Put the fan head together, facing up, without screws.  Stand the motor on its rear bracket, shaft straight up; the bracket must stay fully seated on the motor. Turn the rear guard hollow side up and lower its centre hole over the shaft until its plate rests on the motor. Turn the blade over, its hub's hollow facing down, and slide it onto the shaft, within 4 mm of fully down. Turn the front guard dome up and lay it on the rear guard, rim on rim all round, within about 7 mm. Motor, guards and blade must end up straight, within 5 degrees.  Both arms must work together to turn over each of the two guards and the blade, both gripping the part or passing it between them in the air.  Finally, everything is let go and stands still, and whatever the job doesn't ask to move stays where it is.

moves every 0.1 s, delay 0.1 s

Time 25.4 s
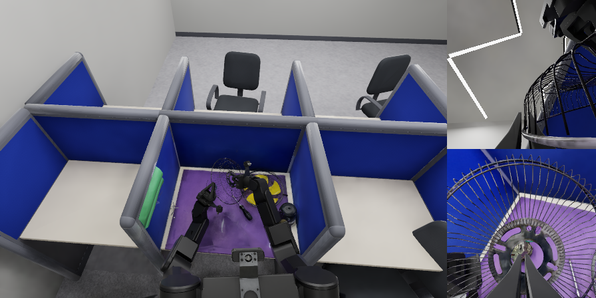C549 R511762422433552554574550545004e576772335 L487750408542424549544565563006e440775319

L498500500
L498499500
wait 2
R510494492503502501500
R520487484507505503500
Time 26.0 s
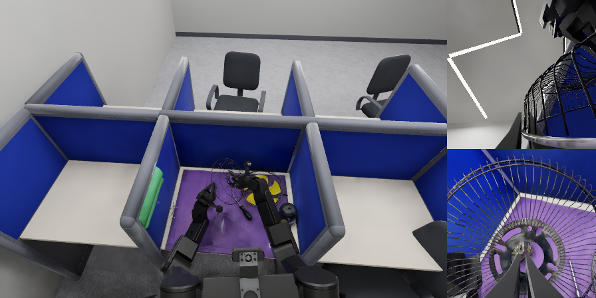C549 R511761422433551554574550545006e576773333 L487750408542424549544564563006e440775319

R527484479510508505529
R532488480510510507529
R531487481512511508516
R530487481513512509500
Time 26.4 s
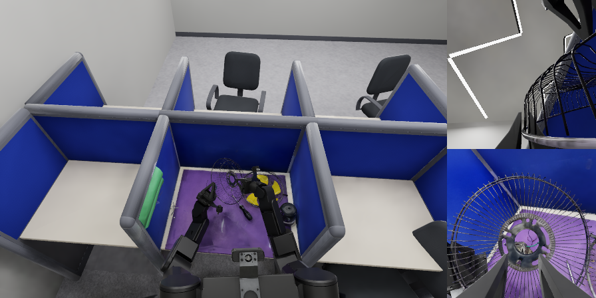C549 R519755416435537566574552544033e579779324 L487750408542424549544564563006e440775319

R530490480512512509500 L500497504492499497495
R530490480512511510500 L500494508485498495495
R529489480512511510500 L501489503485499496495
R528489480511512510500 L500490503485499495495
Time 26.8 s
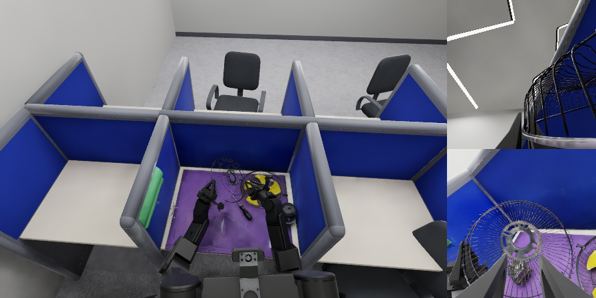C549 R531751410444515582573555540034e580786309 L487749412536430561546571553006e438775317

R526489480511511510500 L501487504485499495495
R523490480512510511500e497508467 L502487505485498495495
R520497484512510507500e501505470 L501487504486499495495
R517505487511510501500 L501490506485499494495
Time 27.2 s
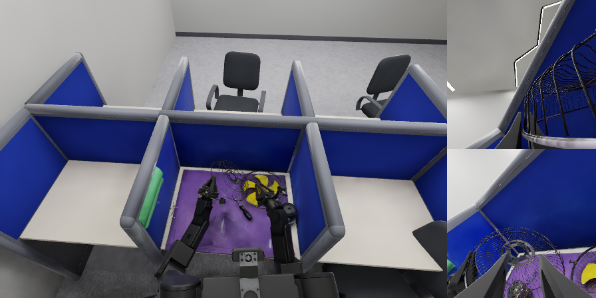C549 R542747403458492590571559539034e579789296 L487747416529446579550579536006e434775314

R514512493511509496500 L501492506485498494495
R513520497511509493500 L500491507485498494495
R511529501510509491500 L499491507485498495495
R511535502508509489500 L497489508485498495495
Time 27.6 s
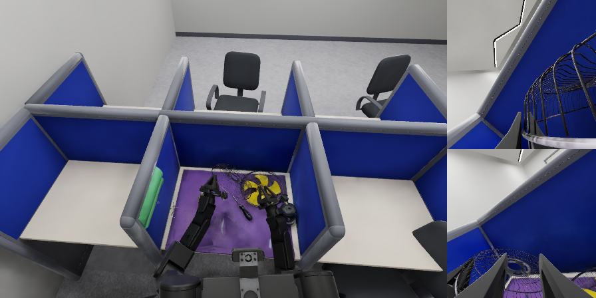C549 R547747400470472591578547540034e580790288 L488748419522467592557581515006e433775314

R510535502508509489500 L496485511486498494495
R509532502509509489500 L496483511487498494495
R507533502509509490500 L497487511486497494495
R507533502509508490500 L499490511486497494495
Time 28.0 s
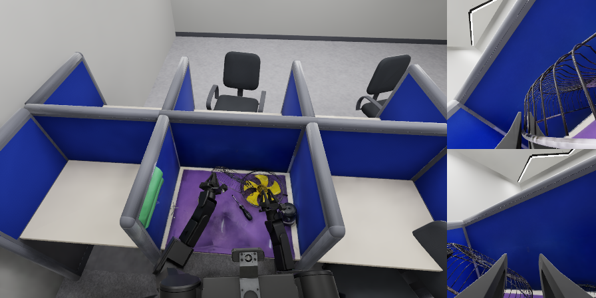C549 R552754401480457588590528534034e582790285 L486749423516491598563577497006e432773317

R502533507508508491500 L501490511486498494495
R499530513508508493500 L504489511486498493495
R491524522508506497500 L504490511486498493495
R486517528508505499500 L503492510486498494495
